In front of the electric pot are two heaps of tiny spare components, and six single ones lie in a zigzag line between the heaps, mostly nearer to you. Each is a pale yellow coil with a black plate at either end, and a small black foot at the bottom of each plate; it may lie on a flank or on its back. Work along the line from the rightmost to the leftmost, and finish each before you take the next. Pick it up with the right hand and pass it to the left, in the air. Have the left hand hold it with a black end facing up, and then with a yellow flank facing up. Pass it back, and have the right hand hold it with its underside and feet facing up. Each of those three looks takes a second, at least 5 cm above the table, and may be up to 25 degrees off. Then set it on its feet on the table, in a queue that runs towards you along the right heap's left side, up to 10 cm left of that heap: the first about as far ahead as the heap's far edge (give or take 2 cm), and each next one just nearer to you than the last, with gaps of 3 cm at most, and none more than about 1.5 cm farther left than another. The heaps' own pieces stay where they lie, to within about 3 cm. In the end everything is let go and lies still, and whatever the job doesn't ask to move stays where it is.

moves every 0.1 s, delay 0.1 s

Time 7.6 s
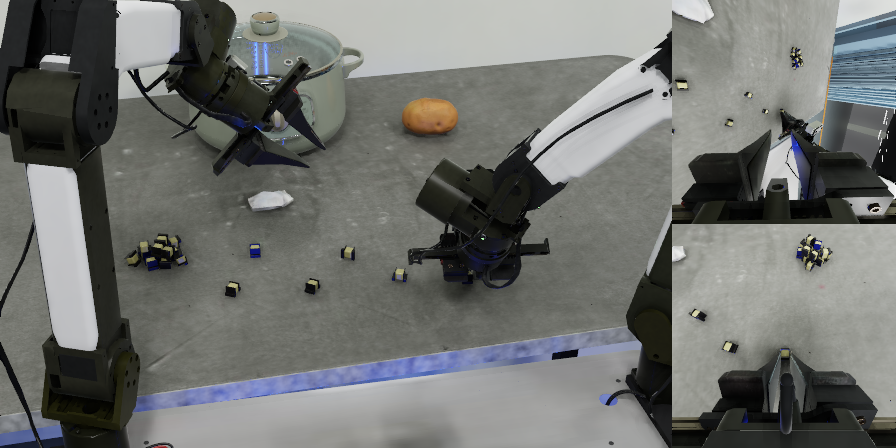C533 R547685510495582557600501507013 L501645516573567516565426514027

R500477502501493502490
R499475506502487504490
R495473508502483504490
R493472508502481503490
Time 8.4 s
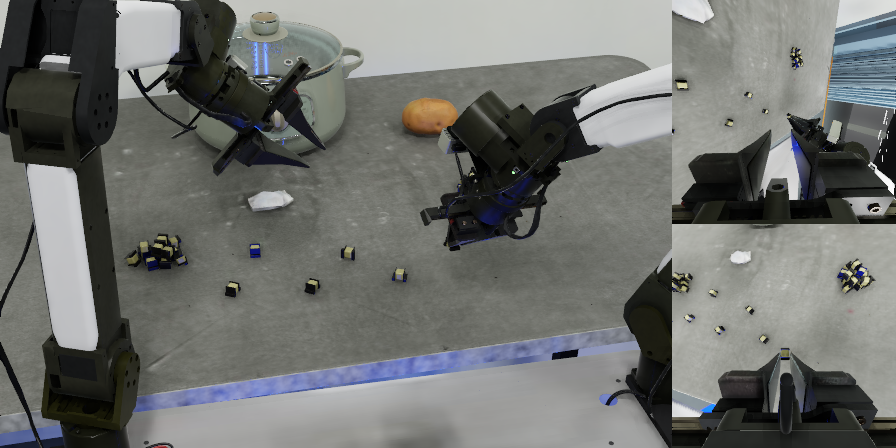C533 R541670510463583542587515547013 L501645516573567516565426514027

R480477513506482507490
R480479514507482507490
R479479514508482508490
R479479514508482509490
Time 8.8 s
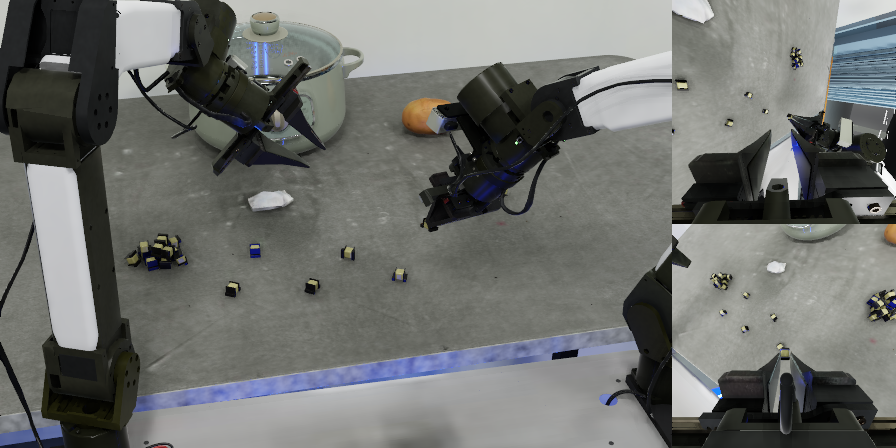C533 R534664512447578532572521567013 L501645516573567516565426514027

R480480513509482509490
R480481513509483509490
R481482513510483510490
R481482513510483511490
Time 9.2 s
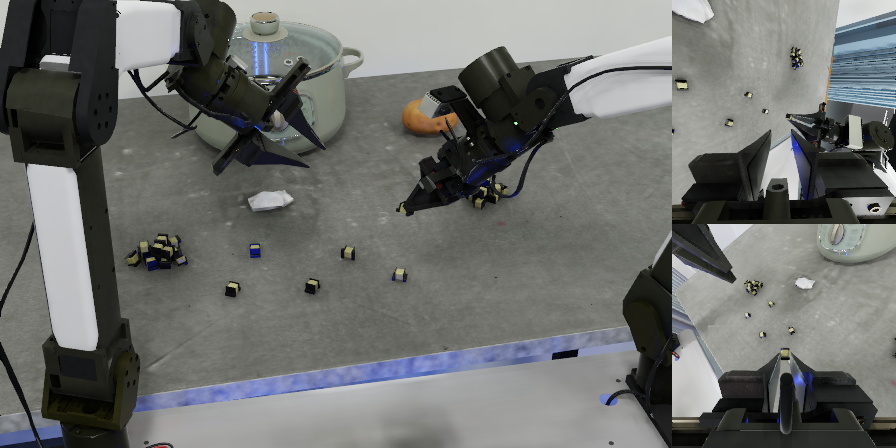C533 R527660514432570520551525582013 L501645516573567516565426514027

R482483513511484511490
R483483512511484511490
R484483512511485512490
R485483511512485512490
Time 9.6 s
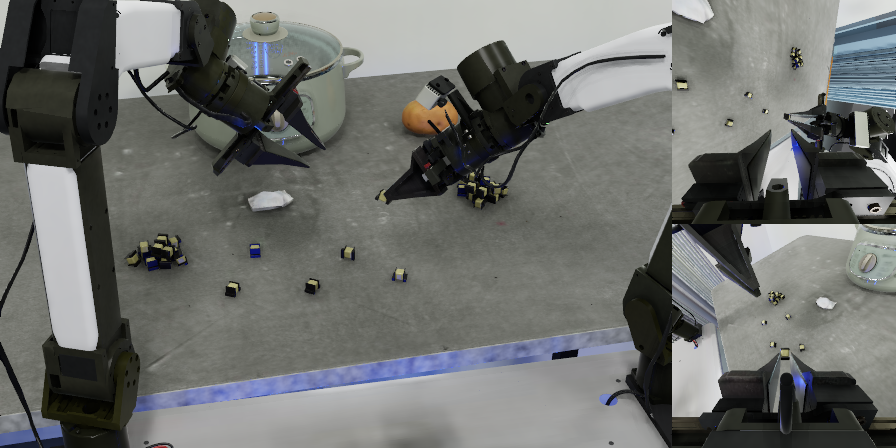C533 R521657515420559507527526593013 L501645516573567516565426514027

R486484511512485513490 L504499501
R486484510512486513490 L507497503
R487485510512487514490 L509497504
R489486509512488513490 L509497504
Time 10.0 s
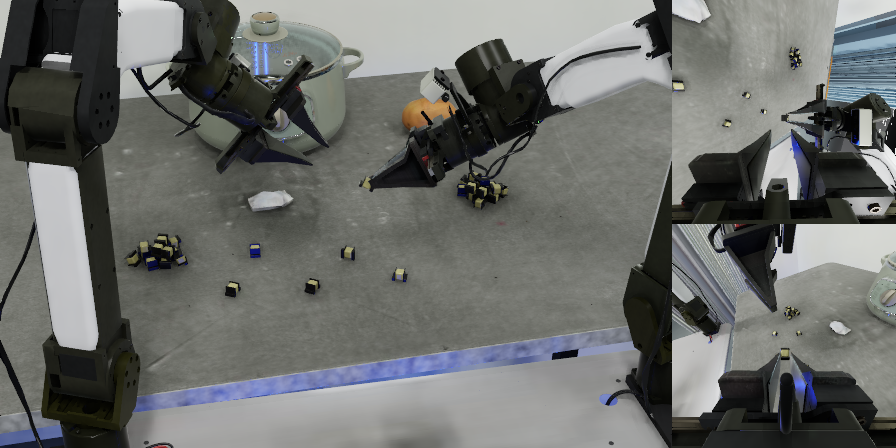C533 R516653517411545495504520598013 L503644517573566515565425514027

R493489508510493509490 L506499504
R493490508510494508490 L505501504
R493490509510493509490 L505503503
R494491508509493509490 L504503503
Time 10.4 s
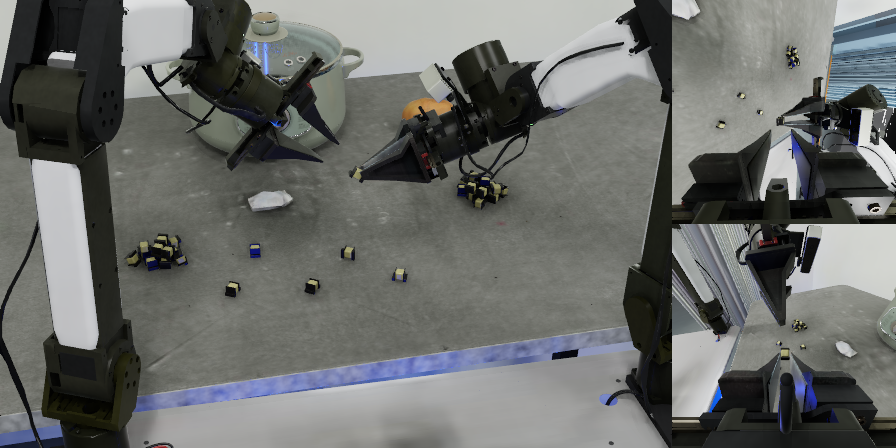C533 R513651518407534486490513599013 L505644518573566515565425514027

R494491507510493511490 L504503503
R493491507511492512490 L504504503
R494491508510495510490 L503504502
R496493507507499505490 L501503501
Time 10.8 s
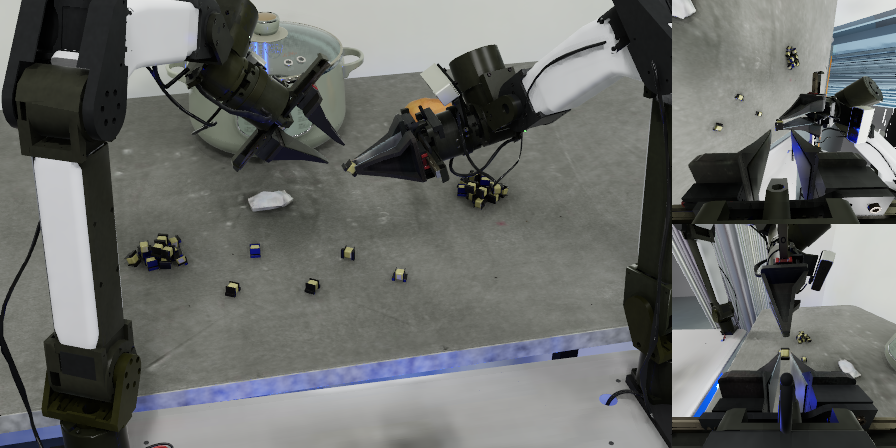C533 R511649518405522477477502597013 L507644518573566516565425514027

R498495507505501502490 L500503501
R499498506503502500490 L499502501
R499498506503502500490 L499502501
R499499506503503500490
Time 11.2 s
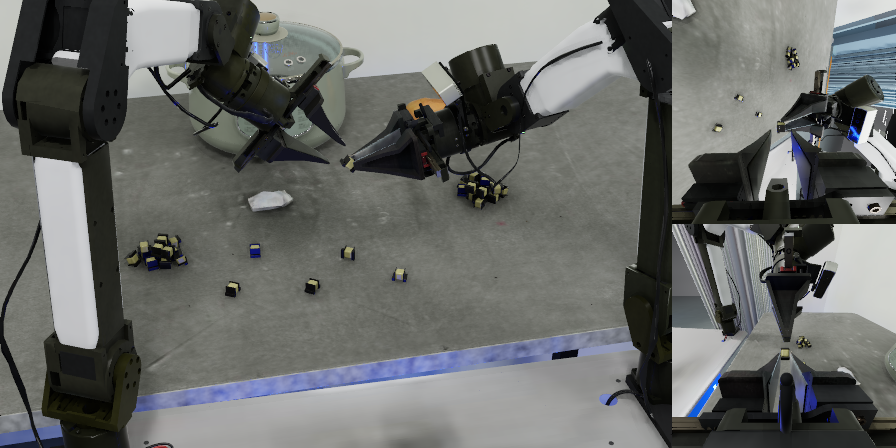C533 R511648518405521477476501597013 L507645518573567516565425514027

R499499506503503500490
R499500506503503499490
R499500504
R500500502
